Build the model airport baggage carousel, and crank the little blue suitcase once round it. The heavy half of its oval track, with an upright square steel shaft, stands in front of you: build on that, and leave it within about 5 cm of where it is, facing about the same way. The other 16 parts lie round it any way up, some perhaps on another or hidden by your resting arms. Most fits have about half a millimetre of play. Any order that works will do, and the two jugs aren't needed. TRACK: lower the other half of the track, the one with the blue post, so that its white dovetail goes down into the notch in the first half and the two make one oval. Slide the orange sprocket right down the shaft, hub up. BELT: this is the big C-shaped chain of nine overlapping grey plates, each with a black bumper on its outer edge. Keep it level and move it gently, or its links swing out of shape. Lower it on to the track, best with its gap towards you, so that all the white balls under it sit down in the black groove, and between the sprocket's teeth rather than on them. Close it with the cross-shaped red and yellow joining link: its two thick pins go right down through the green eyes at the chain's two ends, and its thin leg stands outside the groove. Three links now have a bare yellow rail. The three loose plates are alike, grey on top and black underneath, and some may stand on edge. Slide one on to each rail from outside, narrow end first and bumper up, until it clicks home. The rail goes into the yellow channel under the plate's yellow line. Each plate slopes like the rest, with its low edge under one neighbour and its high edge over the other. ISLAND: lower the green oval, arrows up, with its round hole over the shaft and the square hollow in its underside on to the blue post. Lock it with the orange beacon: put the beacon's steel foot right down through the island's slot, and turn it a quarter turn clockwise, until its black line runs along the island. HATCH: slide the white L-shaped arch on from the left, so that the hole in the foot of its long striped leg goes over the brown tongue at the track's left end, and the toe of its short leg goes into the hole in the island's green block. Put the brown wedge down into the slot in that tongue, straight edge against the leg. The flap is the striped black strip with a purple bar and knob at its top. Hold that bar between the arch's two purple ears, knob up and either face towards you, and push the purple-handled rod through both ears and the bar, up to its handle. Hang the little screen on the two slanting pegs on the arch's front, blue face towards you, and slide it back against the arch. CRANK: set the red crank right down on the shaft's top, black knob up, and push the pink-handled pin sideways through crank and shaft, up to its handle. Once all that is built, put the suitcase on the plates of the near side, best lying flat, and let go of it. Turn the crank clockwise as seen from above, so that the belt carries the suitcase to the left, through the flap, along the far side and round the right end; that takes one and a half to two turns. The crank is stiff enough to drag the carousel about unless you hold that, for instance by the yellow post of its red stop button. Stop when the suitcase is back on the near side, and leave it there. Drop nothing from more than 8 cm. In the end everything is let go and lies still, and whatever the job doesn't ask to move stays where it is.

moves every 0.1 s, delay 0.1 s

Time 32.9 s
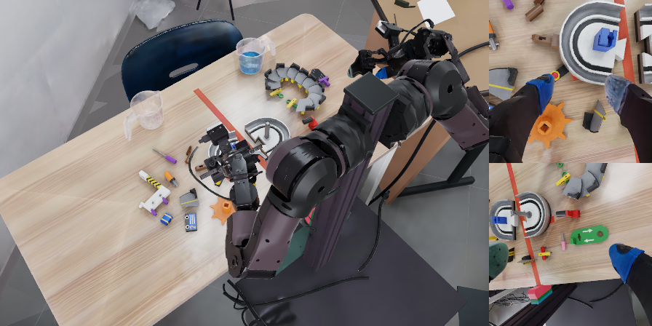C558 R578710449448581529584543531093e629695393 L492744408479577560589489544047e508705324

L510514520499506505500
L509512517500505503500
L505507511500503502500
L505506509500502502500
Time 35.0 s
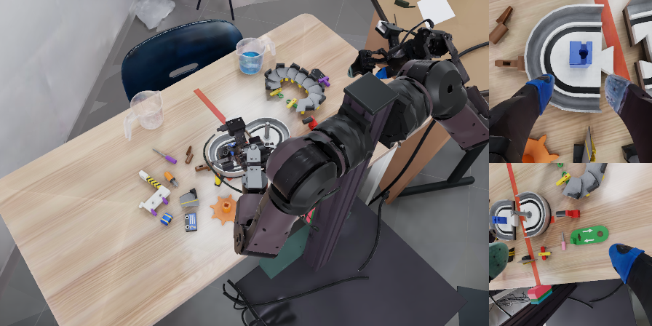C558 R578710449448581529584543531093e629695393 L497753420478576561594500534047e510710336

L498507508
L499505508
L499507509
L499508508
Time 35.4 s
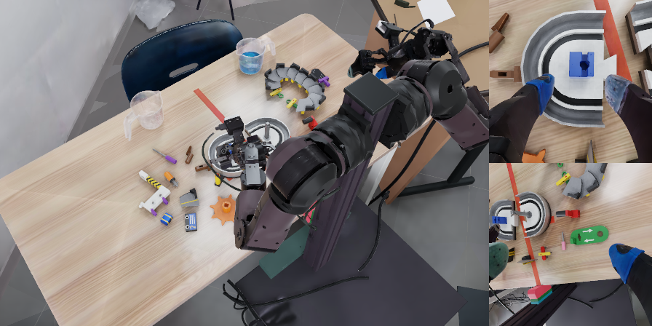C558 R578710449448581529584543531093e629695393 L495757423478576561594500534047e511711339

L500504505
L500503504
L499505505
L499506505
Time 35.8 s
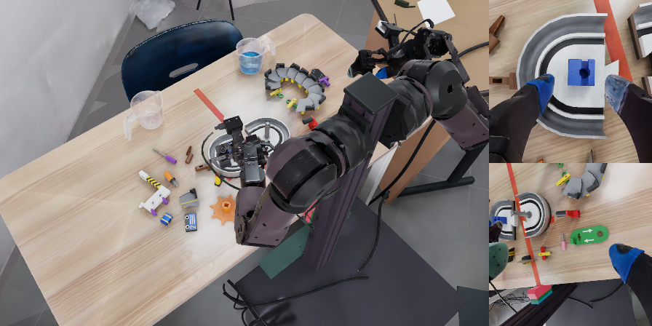C558 R578710449448581529584543531093e629695393 L495759425478576561594500534047e511711342

L500505505
L500505505
L500503503500501500460
L501501501500500500460
